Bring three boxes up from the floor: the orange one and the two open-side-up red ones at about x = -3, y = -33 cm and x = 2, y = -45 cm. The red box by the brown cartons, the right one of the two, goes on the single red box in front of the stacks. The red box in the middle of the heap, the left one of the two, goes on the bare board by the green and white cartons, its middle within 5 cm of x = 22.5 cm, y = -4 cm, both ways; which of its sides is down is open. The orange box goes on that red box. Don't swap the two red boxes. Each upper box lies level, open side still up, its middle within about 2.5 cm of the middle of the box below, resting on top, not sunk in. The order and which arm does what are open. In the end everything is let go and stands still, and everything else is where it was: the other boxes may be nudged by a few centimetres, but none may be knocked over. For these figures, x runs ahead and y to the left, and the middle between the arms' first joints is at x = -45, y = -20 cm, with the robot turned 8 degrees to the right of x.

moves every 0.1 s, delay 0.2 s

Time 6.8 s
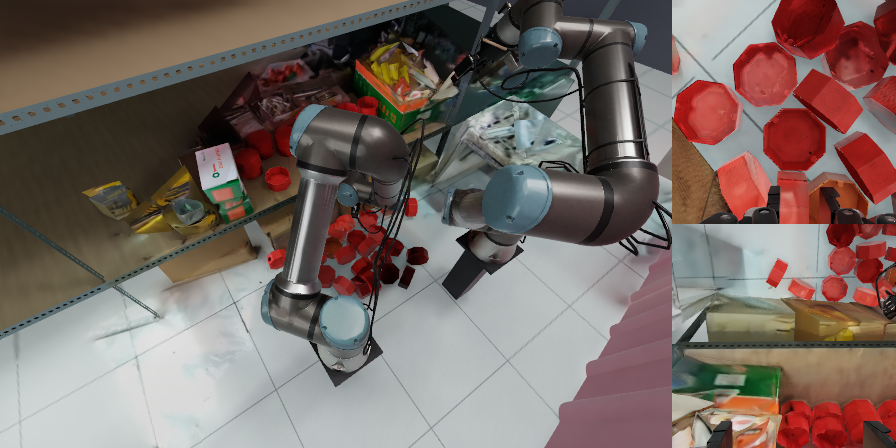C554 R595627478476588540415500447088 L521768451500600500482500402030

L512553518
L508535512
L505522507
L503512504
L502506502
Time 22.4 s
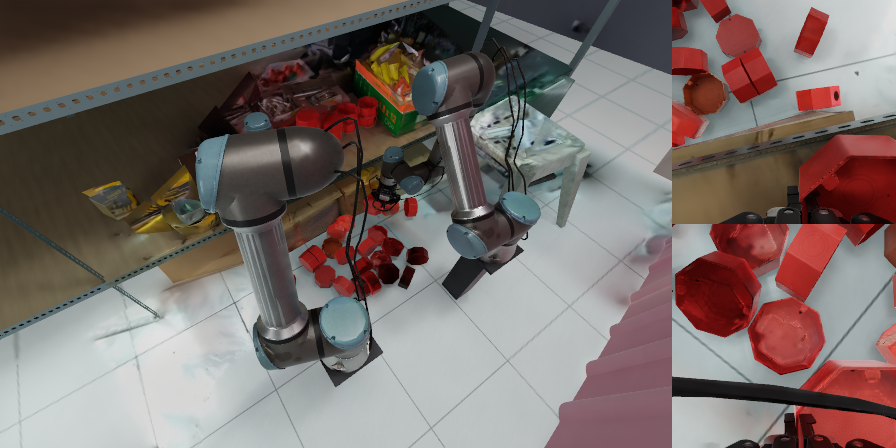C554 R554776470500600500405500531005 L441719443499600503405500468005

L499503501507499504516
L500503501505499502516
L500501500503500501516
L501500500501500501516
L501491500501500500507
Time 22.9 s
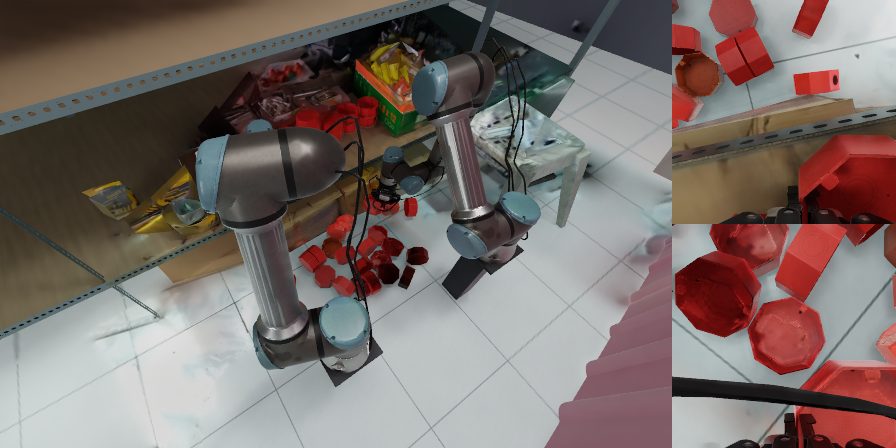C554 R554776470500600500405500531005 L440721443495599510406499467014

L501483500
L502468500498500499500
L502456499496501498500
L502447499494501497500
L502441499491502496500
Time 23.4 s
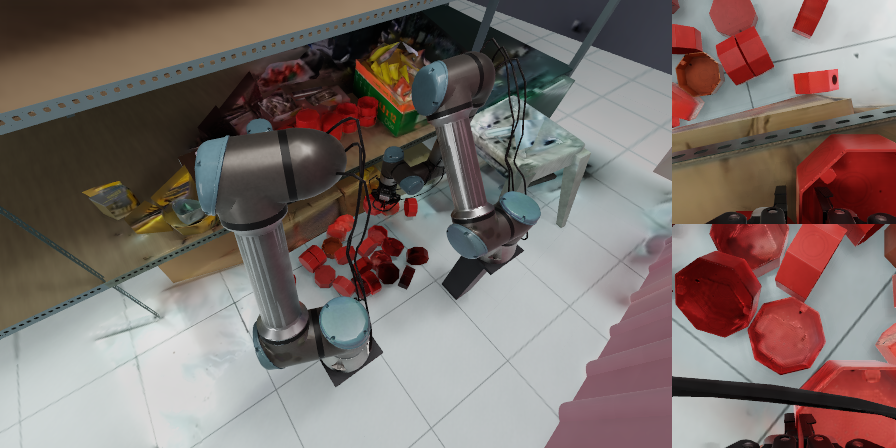C554 R554776470500600500405500531005 L440717443495599510406499467021

L501446499492501496500
L501452499492501496500
L500466499494501497500
L500477499496501498500
L500486499
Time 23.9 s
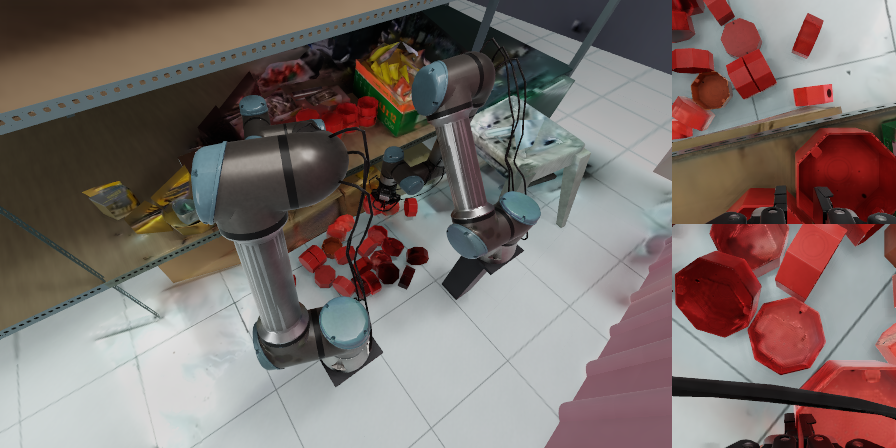C554 R554776470500600500405500531005 L441702443499600501405499468021

L500492500
L500495500
L500496500
L500497500
hold
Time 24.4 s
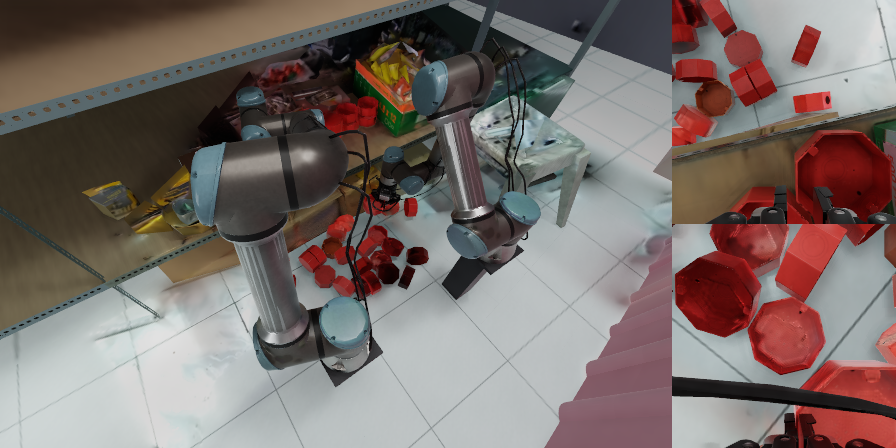C554 R554776470500600500405500531005 L441699443500600499405500469021

hold
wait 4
R501491499
R501481498
R501461495500499500495 L507501494
R501445493 L514500488
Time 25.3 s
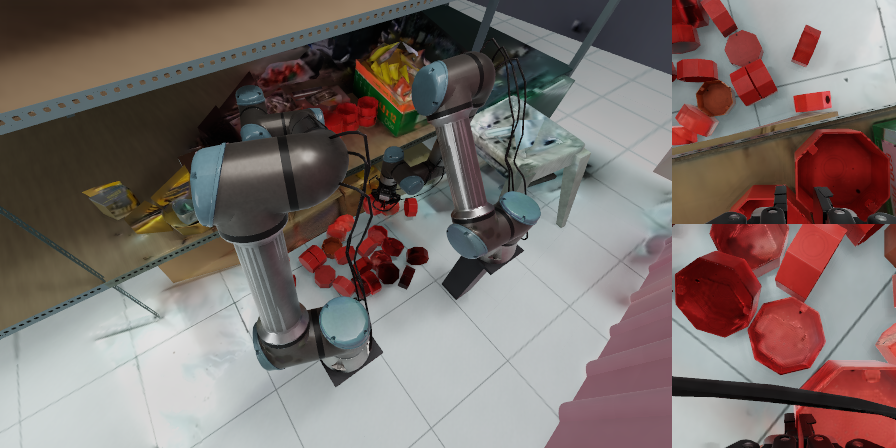C554 R554775470500600500405500531005 L441698443500600500405500469021

R501425490500497500495 L528499477
R502410487500496500495 L540498469
R502399485500495500495 L555497457500503500500
R502392484500495500495 L566496447500506500500
R498389483500495500495 L575498440500510500507
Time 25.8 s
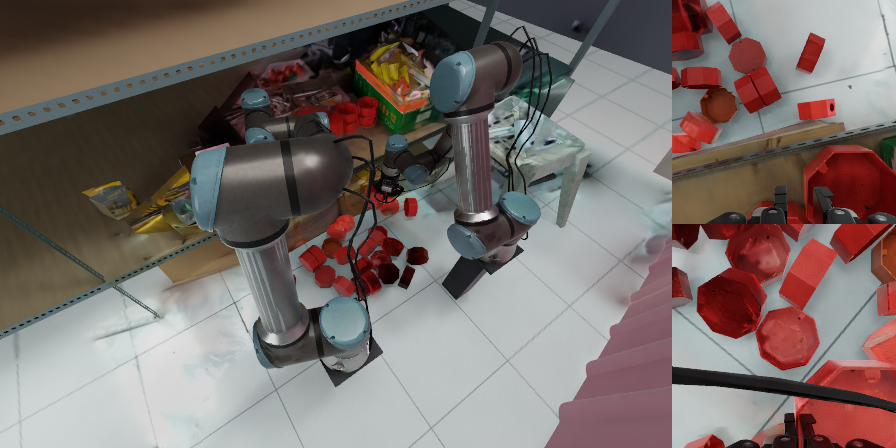C554 R554755468500600500404500529005 L448698437500600499405500469021

R493388483500495500495 L580500436500513500507
R479390484500495500495 L582513439500516500508
R467393485500495500495 L583526442500517500508
R448403486500495500495 L573549458500518500500
R433413488500495500495 L563568473500518500500
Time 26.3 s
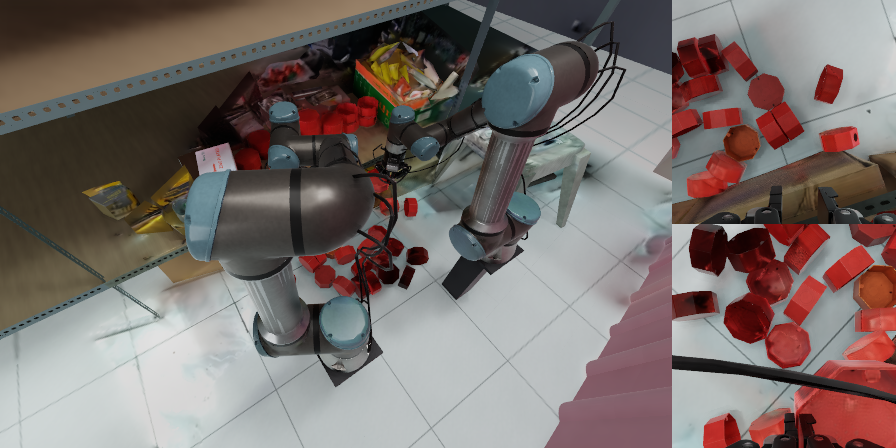C554 R551723464500600500403500523005 L471699419500600499402500481028

R416430490500495500495 L546584492500518500500
R405444492500495500495 L532594507500519500500
R396461494500495500495 L519599520500519500500
R390474495500495500495 L509602528500519500500
R387486497500495500495 L503603533500519500500
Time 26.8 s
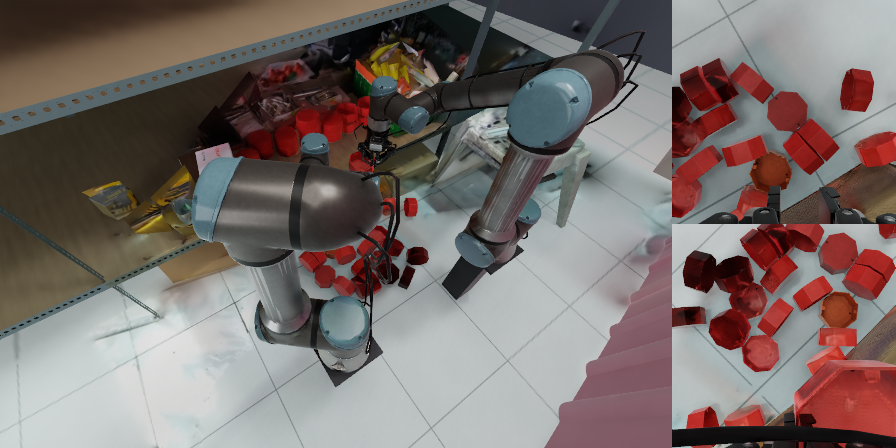C554 R528700462500600500402500518005 L486721415500600500400500499029

R385493498500495500495 L499604536500519500500
R384499498500495500495 L497604538500518500500
R384502499500496500495 L496604539500518500500
R386503499500496500495 L495602539500516500500
R388504499500497500495 L495599538500515500500
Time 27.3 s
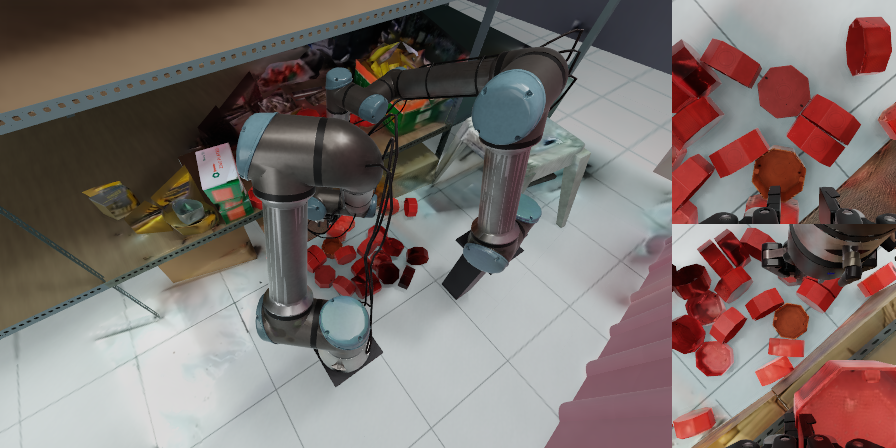C554 R495696462500600500401500513005 L487752426500600500402500519029

R399504499 L495589534500511500500
R409504499 L496580530500508500500
R428503498 L497564523500504500500
R444503498 L497550518
R463502498 L498533512
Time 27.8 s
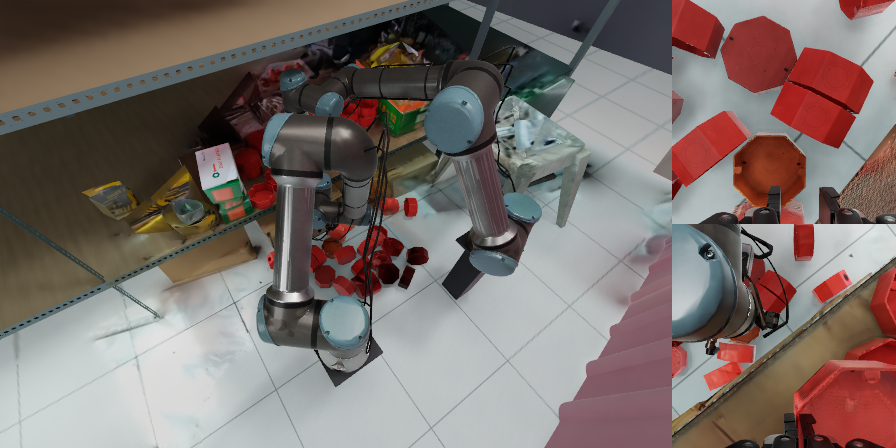C554 R464697462500600500401500511005 L486778436500600500405500531029

R478502498 L499521507
R488501499 L499512504
R494501499 L500506502
R497500499 L500503501
L500502500
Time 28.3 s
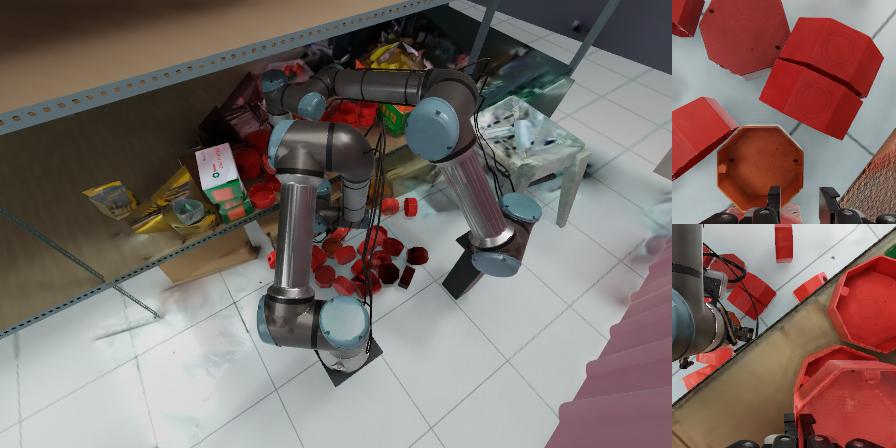C554 R455698462500600500401500511005 L485786439500600500405500531029

hold
hold
hold
hold
hold
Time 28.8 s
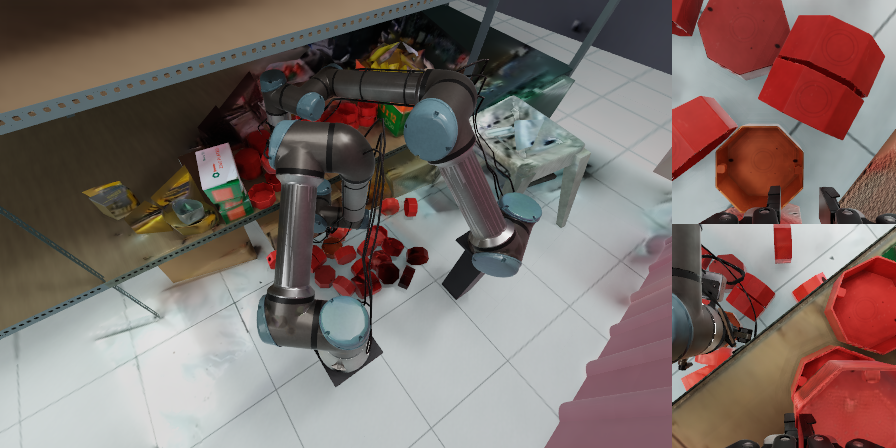C554 R454698462500600500401500511005 L485787439500600500405500531029

R500508501
R500515502
R499524502
R499531502
R500531502 L499508500
R500528502 L498517500500501500500
R501523501 L497533500
R501518501 L497547501
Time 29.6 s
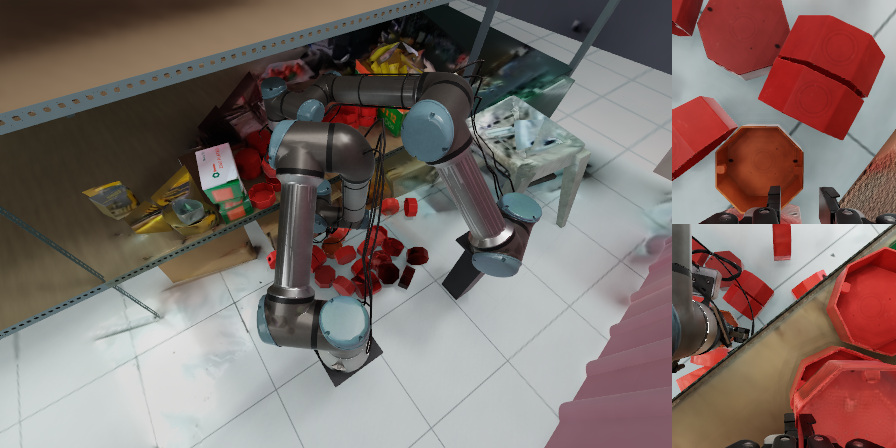C554 R454705462500600500401500511005 L485787439500600500405500531029

R501513501500500500525 L497555501
R501510501500500500525 L498560501
R501506501500500500525 L499554500
R501504501500500500525 L499547500
R501494501500500499517 L500538500
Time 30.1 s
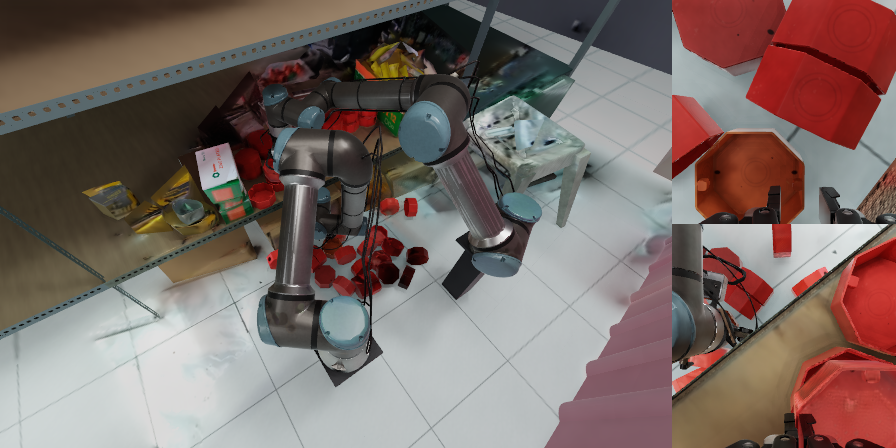C554 R454709462500600500401500511013 L484802440500600500405500532029

R501484501 L500530500
R507470500 L500521500500500500470
R513457500 L500514500500501500470
R537457498 L500509500500500500470
R559462496 L500505500
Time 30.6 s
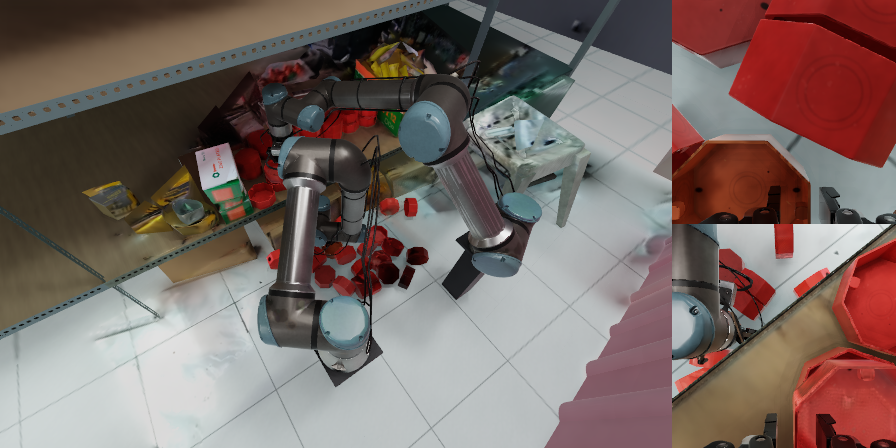C554 R455706462501600499401501511030 L484811439500600500405500532029

R581474494500500500520 L500503500500500500484
R594483493500500501520 L500501499499500500488
R601489492501500501540 L500492499499500500488
R605493491501500501540 L500483499499500500488
R605495490500500500540 L500465499
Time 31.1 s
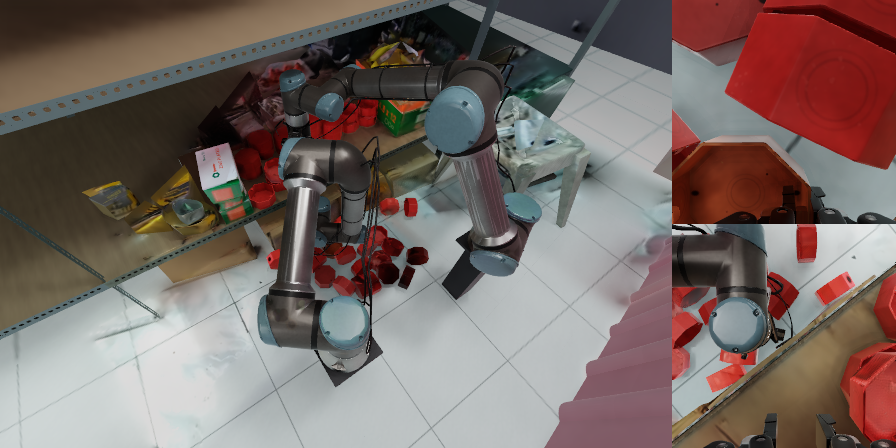C554 R475697461500600499401500511039 L484812440500600500405500532011

R605496490500500500538 L500449501
R596496491500500500528 L500430500
R587497492500500500518 L501417499
R571497493500500500512 L504415493
R557498494 L508418487
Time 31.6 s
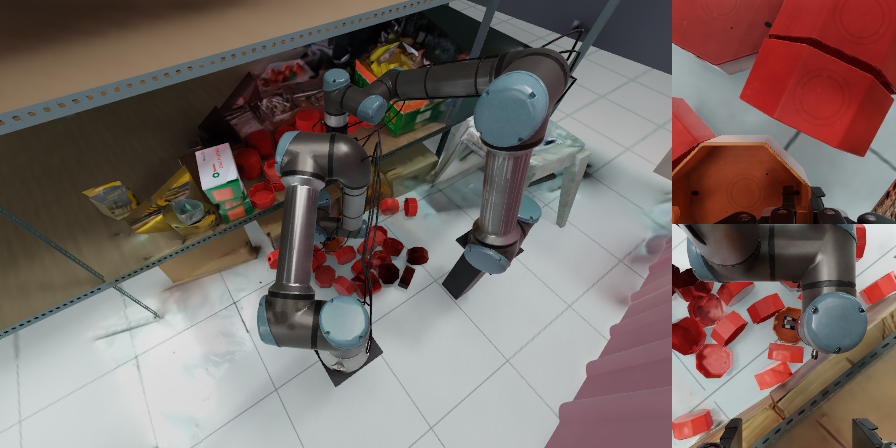C554 R506695458500600500401500511085 L484799439500600499405500532011

R538498496 L511432484
R524499498 L513446482
R513499499 L510464486
R507499500 L507477491
R503499500 L504487495
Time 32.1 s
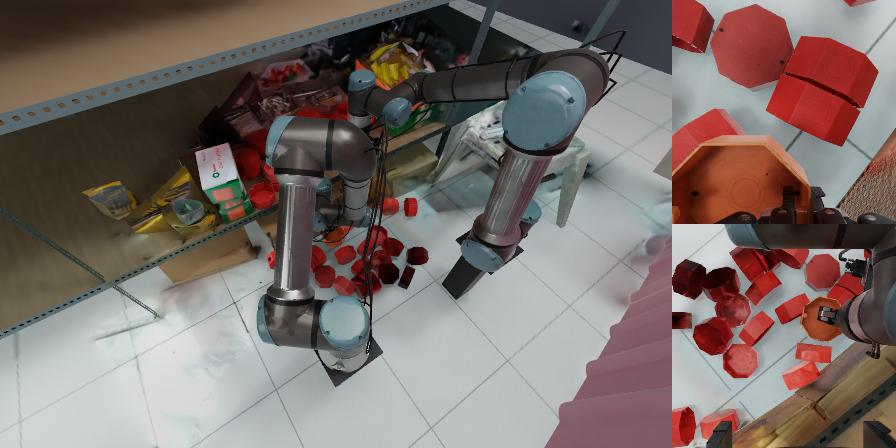C554 R519695456500600499401500511088 L487778435500600499405500532011

L503493498
L502497499
L502498500
hold
hold
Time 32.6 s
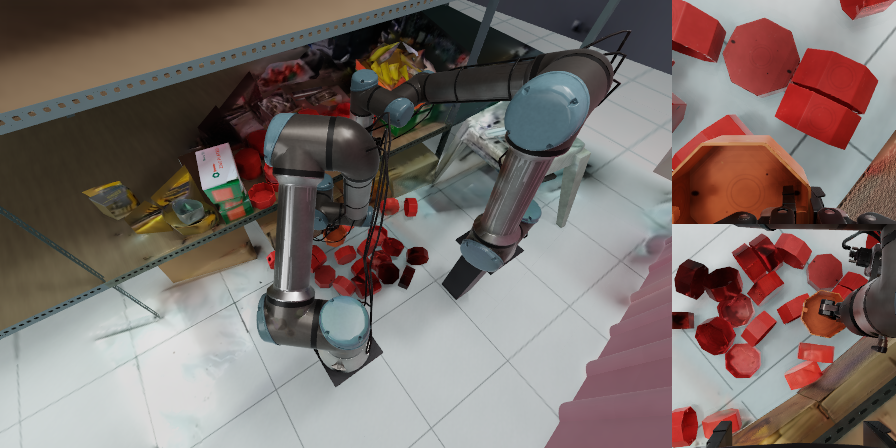C554 R520695456500600499401500511088 L487775434500600499405500532011

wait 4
L497492497500497500490
L495483493500493500490
L491467487500480500490
L488455482500468500490
L485444478500456500490
L484438475500448500490
L483435473500442500490
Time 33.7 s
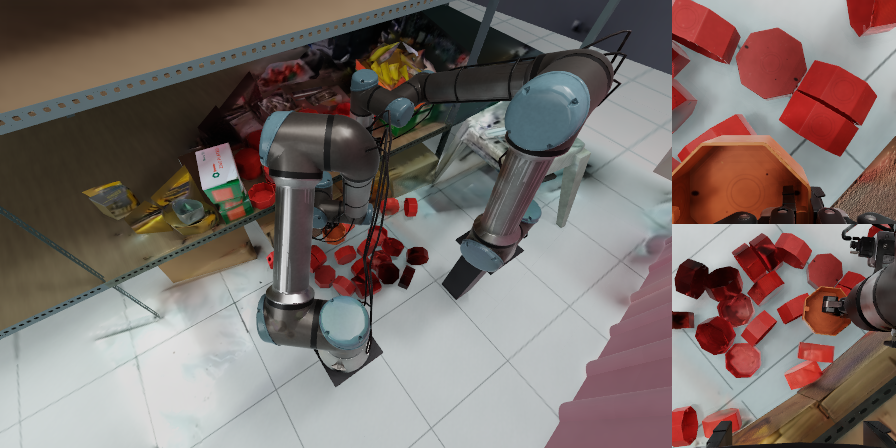C554 R520695456500600500401500511088 L486766431500600500401500515011

L483433473500439500490
L483432472500438500490
L483432472500437500490
L483432472500437500490
L482432472500437500490
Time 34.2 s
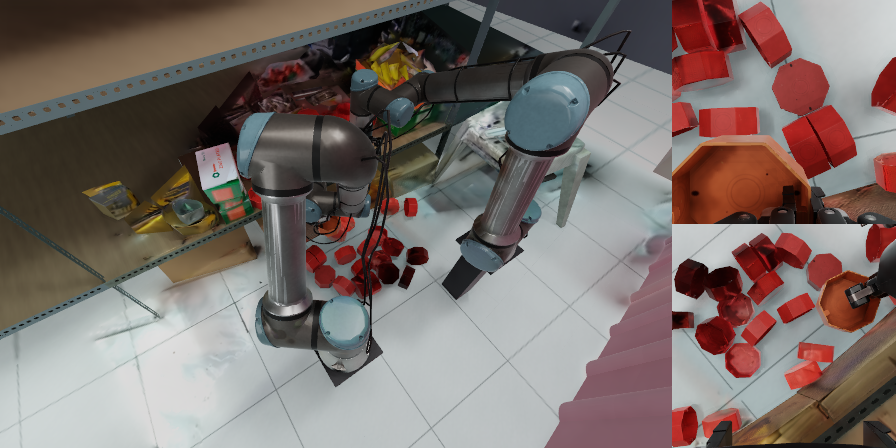C554 R520695456500600500401500511088 L481746424500600500410500456011

L481432473500437500490
L480432474500437500490
L477432476500437500490
L474432479500437500490
L469433485500437500490
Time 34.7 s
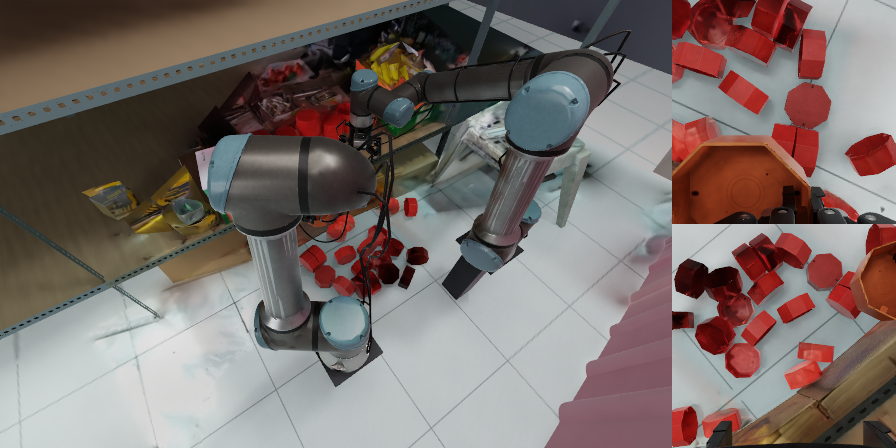C554 R520695456500600500401500511088 L476726416500600500456500410011

L465434490500437500490
L458439499500437500490
L453443506500437500490
L445451518500442500490
L439459528500448500490
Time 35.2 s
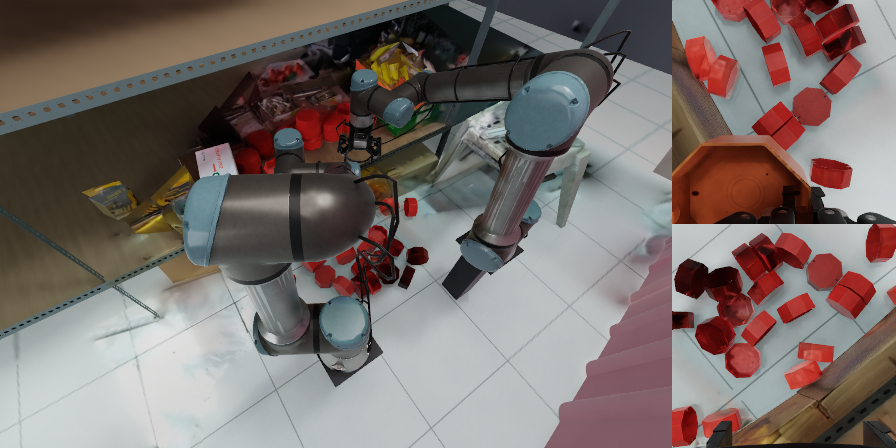C554 R520695456500600500401500511088 L466707413500600500520500402011

L438471536500462500490
L440481540500475500490
L450490536500486500490
L460496530500493500490
L473499521500497500490
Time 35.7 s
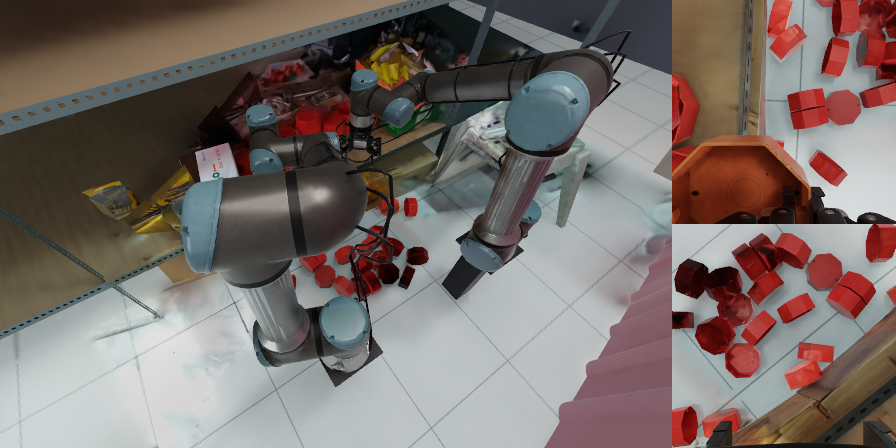C554 R520695456500600500401500511088 L449696422500600500559500419011

L483501513
L490501507
L495501503
L497501501
L498501500
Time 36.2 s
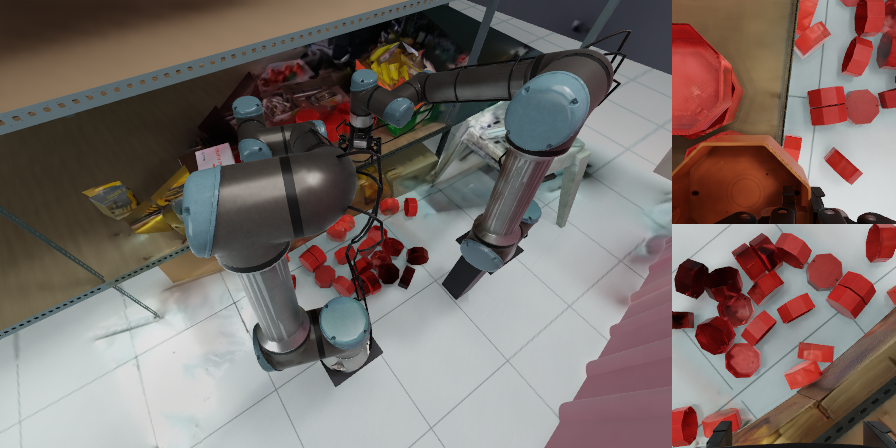C554 R520695456500600500401500511088 L443696428500600500561500421011

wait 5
L500508501
L500515502
L499524503500502500490
L499531504
L497529506
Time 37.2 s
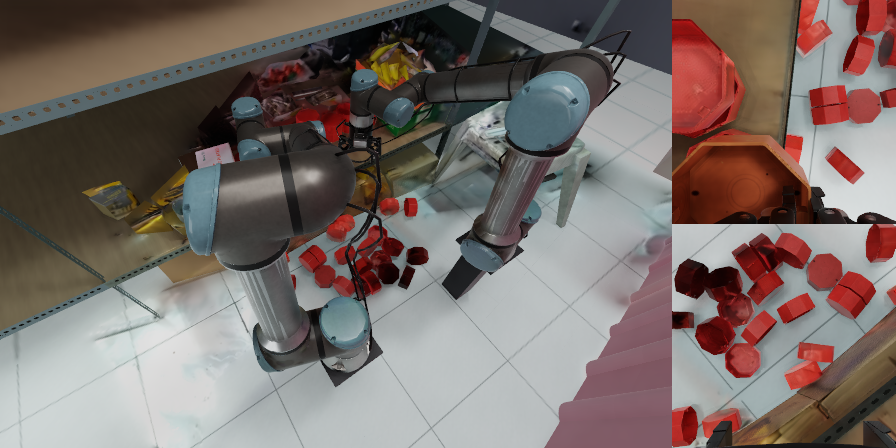C554 R520695456500600500401500511088 L442698428500600500561500421011

L495526507
L493520508500502500490
L492515509
L493512508
L494510507
